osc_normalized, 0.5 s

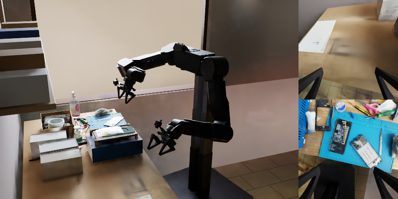R 488 -200 185, 42 -1 -91, -1 -100 0, 99. L 583 337 113, 85 11 -51, 3 -99 -17, 99. Base. Camera 1276 1460 853, -48 -81 -34, -86 51 0

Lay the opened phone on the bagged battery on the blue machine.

[0.000, 0.000, 0.000, 0.000, 0.000, 0.000, -0.99, 0.000, 0.000, 0.000, 0.000, 0.000, 0.000, -0.98, 0.154, -0.019, 0.023]
